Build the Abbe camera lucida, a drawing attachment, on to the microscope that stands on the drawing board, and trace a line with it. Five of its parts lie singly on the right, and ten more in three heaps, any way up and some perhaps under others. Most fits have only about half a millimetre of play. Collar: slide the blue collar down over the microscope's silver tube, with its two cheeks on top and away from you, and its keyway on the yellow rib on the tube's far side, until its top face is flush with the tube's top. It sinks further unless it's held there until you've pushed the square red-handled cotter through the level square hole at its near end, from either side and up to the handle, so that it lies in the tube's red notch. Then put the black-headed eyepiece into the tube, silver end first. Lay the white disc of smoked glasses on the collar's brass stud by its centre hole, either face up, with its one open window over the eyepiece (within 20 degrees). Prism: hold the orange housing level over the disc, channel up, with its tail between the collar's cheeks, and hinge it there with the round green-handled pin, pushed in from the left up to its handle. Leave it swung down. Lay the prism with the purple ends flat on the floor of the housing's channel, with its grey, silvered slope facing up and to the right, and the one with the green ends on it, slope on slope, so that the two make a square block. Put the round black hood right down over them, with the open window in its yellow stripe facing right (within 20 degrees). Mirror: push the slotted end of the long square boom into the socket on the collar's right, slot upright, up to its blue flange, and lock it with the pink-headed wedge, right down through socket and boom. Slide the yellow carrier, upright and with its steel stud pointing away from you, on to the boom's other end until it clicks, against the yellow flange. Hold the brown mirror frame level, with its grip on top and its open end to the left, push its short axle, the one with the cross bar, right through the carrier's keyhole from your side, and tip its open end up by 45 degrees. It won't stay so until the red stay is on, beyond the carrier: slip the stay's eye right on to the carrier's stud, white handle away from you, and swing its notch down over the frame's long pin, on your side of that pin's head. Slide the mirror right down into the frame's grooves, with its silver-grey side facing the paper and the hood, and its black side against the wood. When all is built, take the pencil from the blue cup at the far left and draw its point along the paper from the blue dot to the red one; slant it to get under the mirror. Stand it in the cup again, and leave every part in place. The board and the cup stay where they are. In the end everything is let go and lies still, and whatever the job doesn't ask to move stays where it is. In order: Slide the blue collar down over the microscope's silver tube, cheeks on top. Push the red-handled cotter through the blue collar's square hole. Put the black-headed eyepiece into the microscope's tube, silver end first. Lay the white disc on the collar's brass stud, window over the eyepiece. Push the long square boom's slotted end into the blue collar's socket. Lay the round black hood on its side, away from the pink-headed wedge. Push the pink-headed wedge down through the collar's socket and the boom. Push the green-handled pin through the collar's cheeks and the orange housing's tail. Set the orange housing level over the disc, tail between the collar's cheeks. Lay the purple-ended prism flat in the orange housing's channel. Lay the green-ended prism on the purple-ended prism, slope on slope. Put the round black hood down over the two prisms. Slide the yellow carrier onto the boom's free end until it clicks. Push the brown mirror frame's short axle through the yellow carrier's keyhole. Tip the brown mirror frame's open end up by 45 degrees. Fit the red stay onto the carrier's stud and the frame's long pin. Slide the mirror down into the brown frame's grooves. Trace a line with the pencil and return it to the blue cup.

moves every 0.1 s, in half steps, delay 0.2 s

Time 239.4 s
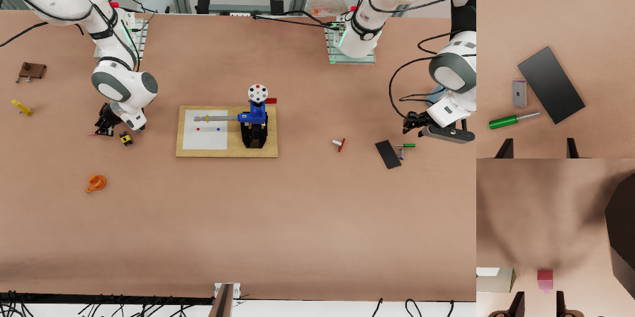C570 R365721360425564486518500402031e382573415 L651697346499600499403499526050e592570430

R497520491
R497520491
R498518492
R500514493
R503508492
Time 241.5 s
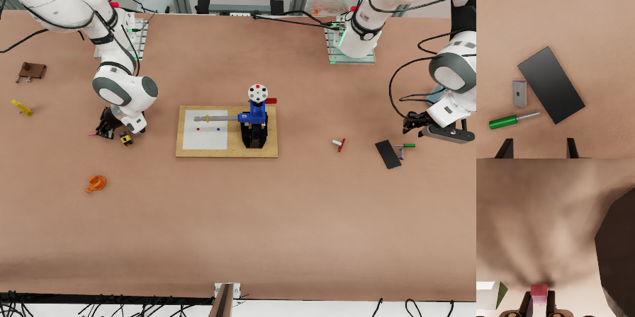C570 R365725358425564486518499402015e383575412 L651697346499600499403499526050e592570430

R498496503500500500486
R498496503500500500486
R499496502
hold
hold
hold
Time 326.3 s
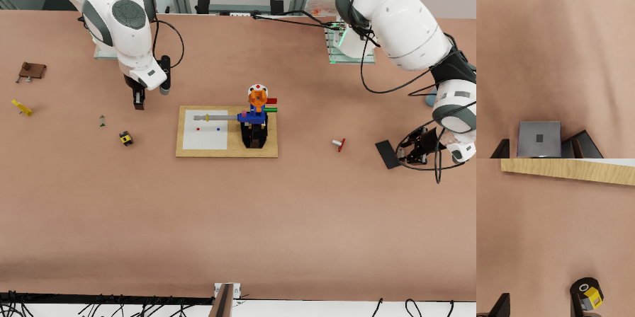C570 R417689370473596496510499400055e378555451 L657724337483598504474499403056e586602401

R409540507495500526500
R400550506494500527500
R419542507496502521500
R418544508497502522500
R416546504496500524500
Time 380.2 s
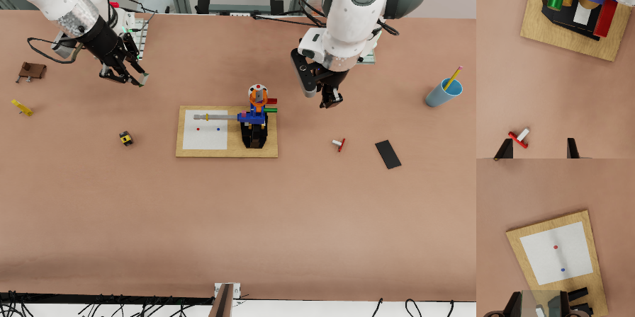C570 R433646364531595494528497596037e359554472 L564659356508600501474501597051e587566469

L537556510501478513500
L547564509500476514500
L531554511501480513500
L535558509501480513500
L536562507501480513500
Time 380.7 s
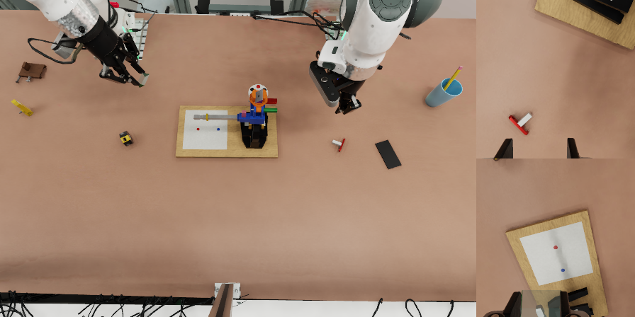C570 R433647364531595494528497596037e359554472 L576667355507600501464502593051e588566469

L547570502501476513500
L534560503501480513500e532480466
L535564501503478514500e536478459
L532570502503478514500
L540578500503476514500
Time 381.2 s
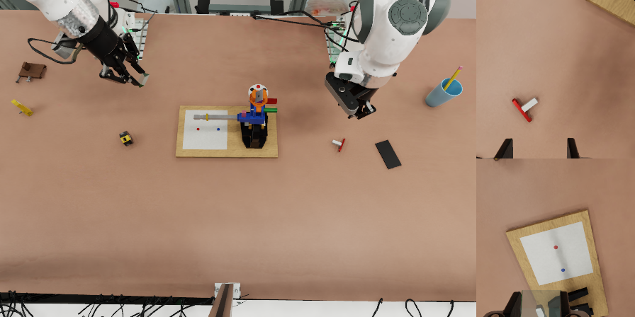C570 R433647364531595494528497596037e359554472 L588674355506600500455503589051e588565467

L525566502501480513500
L519566503501480513500
L512564503501480513500
L512564503501480513500
L511560502501482513500
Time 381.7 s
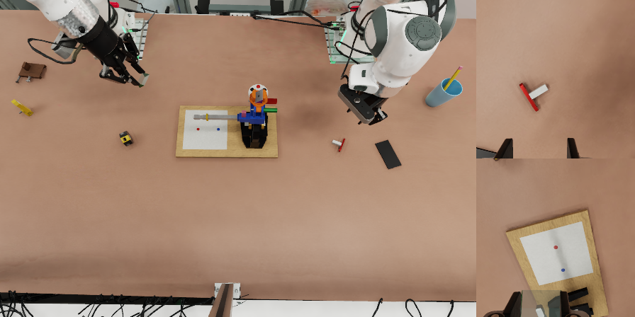C570 R433647364531595494528497596037e359554472 L599683354505600500446502584051e591563461

L501548503501484513500
L493542503500486512500
L486538503500488512500e541484467
L485536505500488512500e540486469
L485536505500488512500
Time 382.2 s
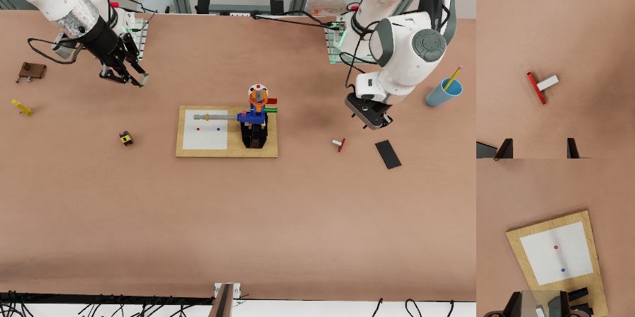C570 R433647364531595494528497596037e359554472 L605690354504600500441502581051e593562455

L487534506501490510500
L487532506501490510500
L487532506501490510500
L485526505501492510500
L481522504501494510500
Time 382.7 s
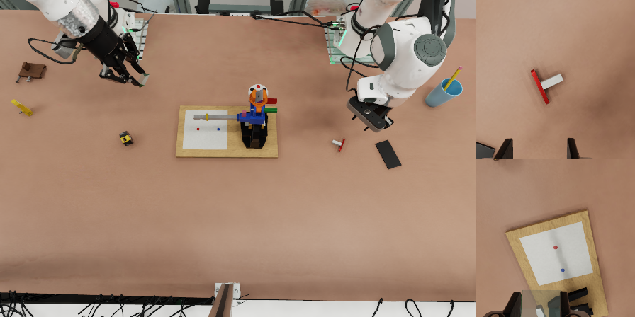C570 R433647364531595495528496596037e359554472 L607694354503600500438502578051e595562452

L475518505501494510500
L473516504499494509500
L473514504500496507500
L475514505500496507500
L477512506500496507500
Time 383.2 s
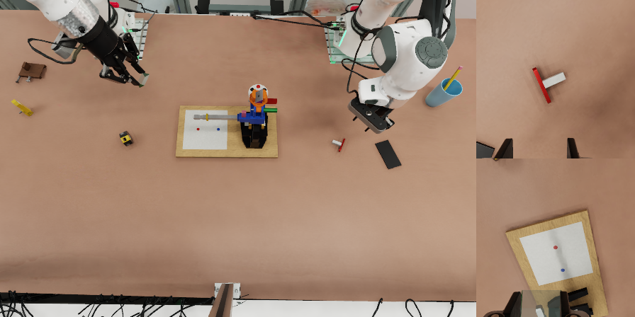C570 R433647364531595495528496596037e359554472 L608695353502600500437501577051e596562451

L485508505500496507500
L493504503
hold
hold
hold
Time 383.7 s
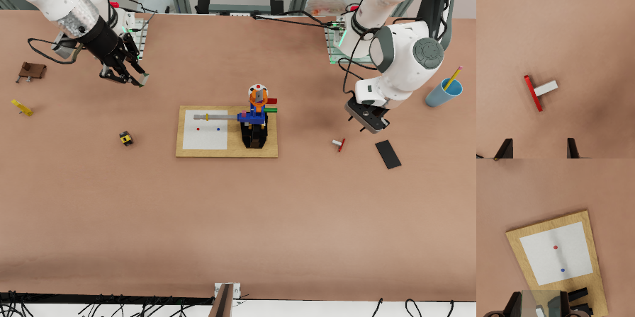C570 R433647364531595495528496596037e359554472 L605697354498600500435499576051e599561450

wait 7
R524498499500498500490
R549494499500496500490
R578492498500494500490
R599492498501492503490
R600496497501494503490
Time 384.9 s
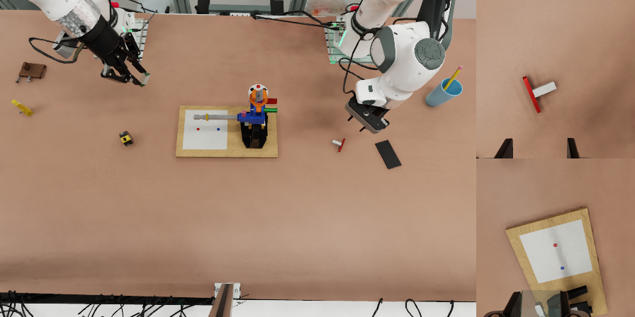C570 R435646364531595495527497596037e360554471 L605697354498600500435498576051e600560449

R604496494501494503490
R604496492502496501490
R606494491502496501490
R581496493
R583496495502498501490
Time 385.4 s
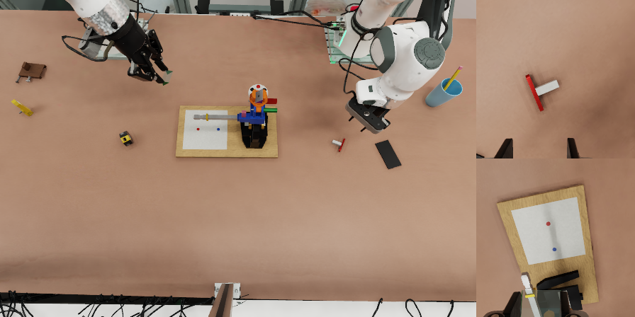C570 R452644364531595496521497598037e366554464 L605697354499600500435499576051e599561449

R586494497502496501490
R598490497502496501490
R580494498
R585496498501498503490
R589498496501496503490
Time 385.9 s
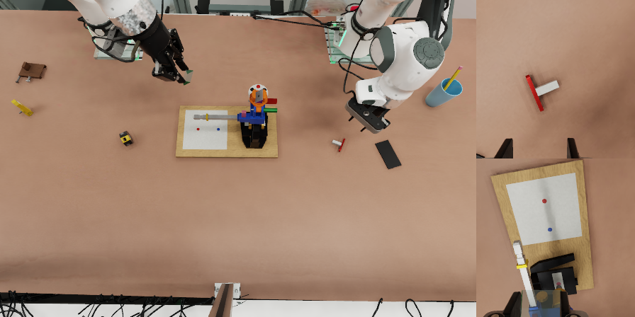C570 R467642363531595497517497598037e373554457 L605697354499600500435500576051e599561450

R599496496501496503490
R577498496
R581502493499496504490
R584504493498496506490
R595504493498496506490
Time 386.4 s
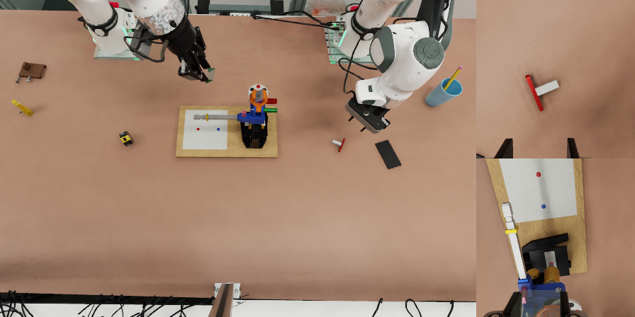C570 R482640363532595500513496599037e380556451 L605697354499600500435499576051e599561450

R577504493498498506490
R579510490496496507490
R580514488496496507490
R591516488496496507490
R598524490496496507490
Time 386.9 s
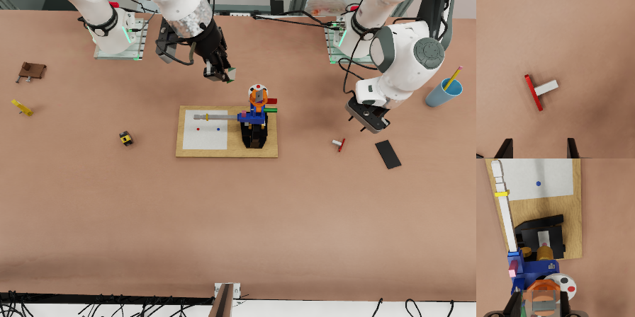C570 R496641363532595502509494599037e388559444 L605697354499600500435499576051e599561450

R593530489495496508490
R583532490495496508490
R557524490496498507490
R543524490496500507490
R532524492494500506490
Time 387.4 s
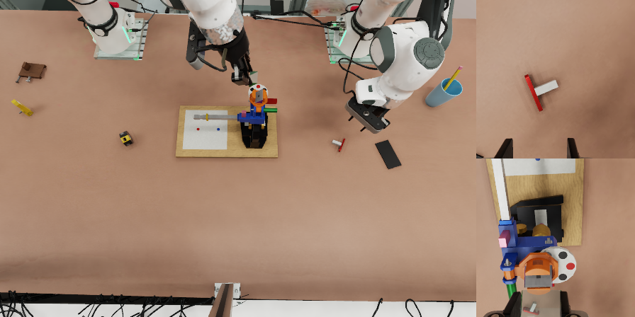C570 R511645363531595504504494600037e397565437 L605697354499600500435499576051e599561450

R526524493494502506490
R521526497494502506490
R517524497494502506490
R514522497492502504490
R512522496492502504490
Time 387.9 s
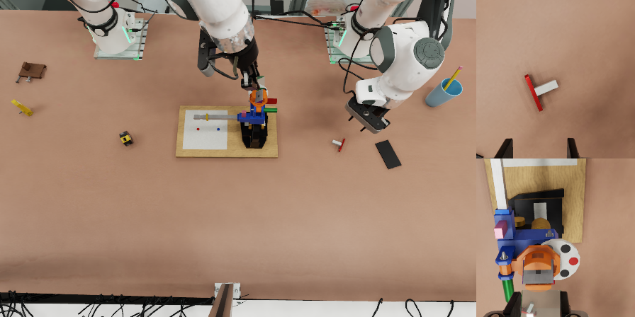C570 R515649362531595505503493600037e401568433 L605697354499600500435499576051e599561450

R511522495491502503490
R511518495492504502490
R511518495492504502490
R508518498492502502490
R507516500492502502490
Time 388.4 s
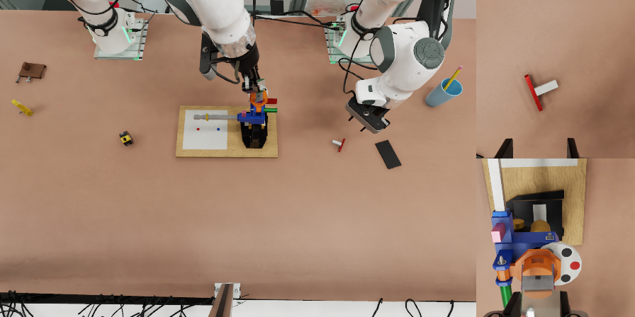C570 R516652362530595506503493600037e402569432 L605697354499600500435499576051e599561450

R507512500492502502490
R506510502492502502490
R506508502492502502490
R504508501491502503490
R503508502493502503490
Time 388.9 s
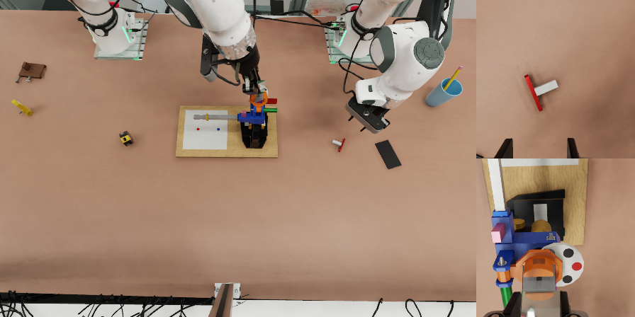C570 R516653361530595505503493600037e403569432 L605697354499600500435499576051e599561450

R501506503
hold
hold
R497498498
R497496498
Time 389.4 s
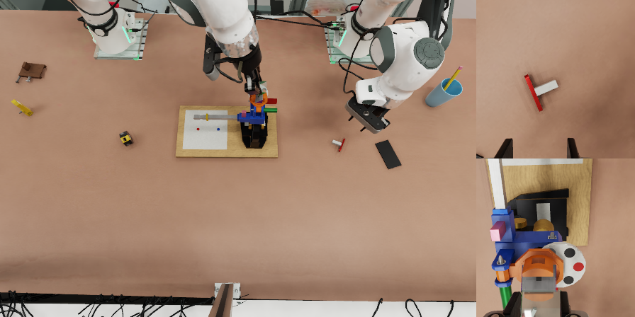C570 R517654362529596502504496600037e403569433 L605697354499600500435499576051e599561450

R497496501
R497496501
R497498501
R497496501
R497498501
R497498501
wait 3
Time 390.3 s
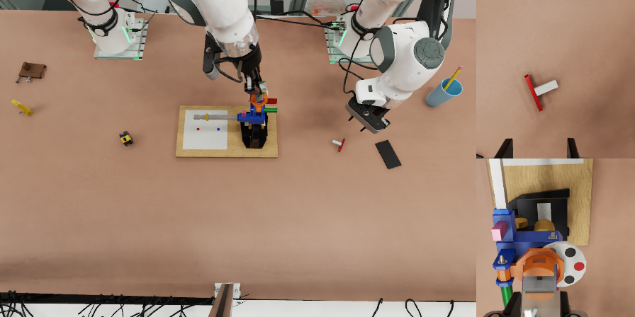C570 R517654362529596502504497600037e403569433 L605697354499600500435499576051e599561450

hold
R496502499
R497502498501500503490
R497502498
R497504498
R498504499502500504490
R498506499503500507490
R498506499503498507490
R502506497501498506490
R506504494
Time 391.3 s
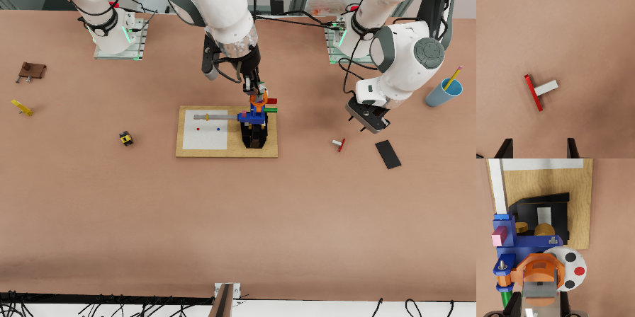C570 R516655362527596502504497600037e403569433 L605697354499600500435499576051e599561450

R507504493502498504490
R509506494
R510508492
R513510492
R513512492
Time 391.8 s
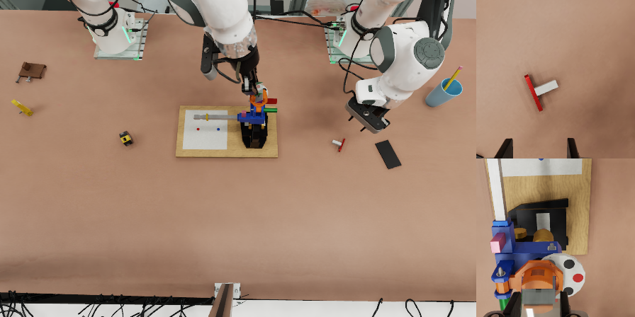C570 R514655362526597503504496600037e403569433 L605697354499600500435499576051e599561450

R513516492
R513518492
R513520492
R513522492
R513522492
R513524492
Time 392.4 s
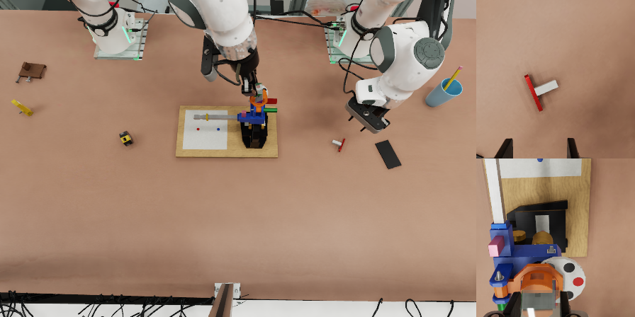C570 R514657362525597503504496600037e403570432 L605697354499600500435499576051e599561450

R513524492
R513524492
R513524492
R513524492
R513524492
R513524492
R513524492
R513524492
R513524492
R513524492
R513524492
R513524492
R513524492
R510518492
R509514494
R507506497
R504500498
R503494499
R501486498
R505480496499498497490
R509472494
R510468492501498496490
R514466490502496494490
R512474493502496494490
R509484497503496495490
R509490501502496497490
R511494502502496497490
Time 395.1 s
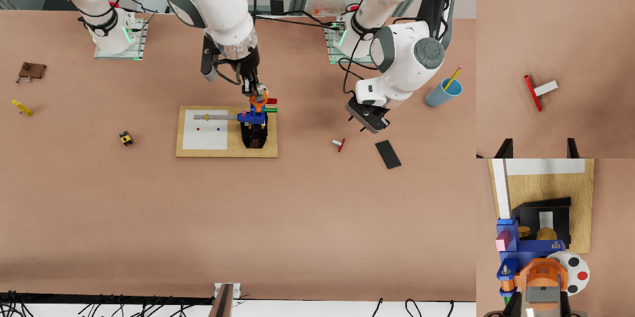C570 R515655361526597502504497600037e403570432 L605697354498600500435499576051e599561450

R511494502502496497490
R511492502502496497490
R511490502502496497490
R511488502503496495490
R511486502503496495490
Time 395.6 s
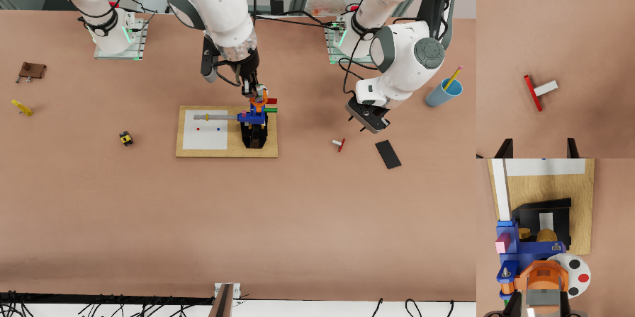C570 R514656360526597502504496600037e403570432 L605697354498600500435499576051e599561450

R511486502502496494490
R512486503503496495490
R512488503
R509492504
R505496503
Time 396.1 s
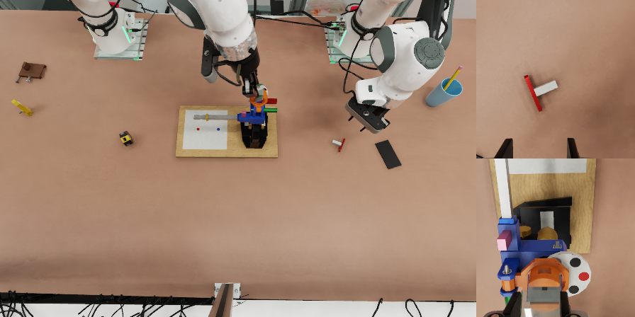C570 R515655360527596503503497600037e403570432 L605697354498600500435499576051e599561450

hold
R501504503
R499504502
hold
hold
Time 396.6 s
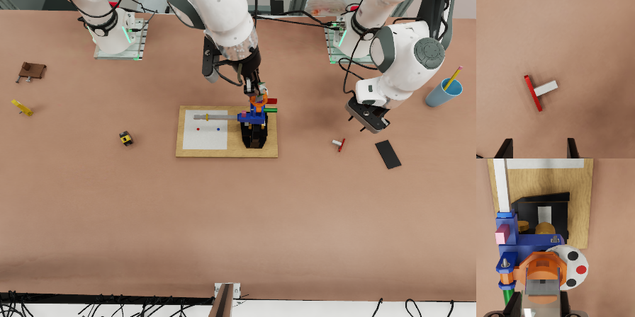C570 R516654361528596504502495600037e403570431 L605697354498600500435499576051e599561450

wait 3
R500502500
hold
R500504500
R500506500
R502508501500498500490
R502508501
R502508501
R502506501
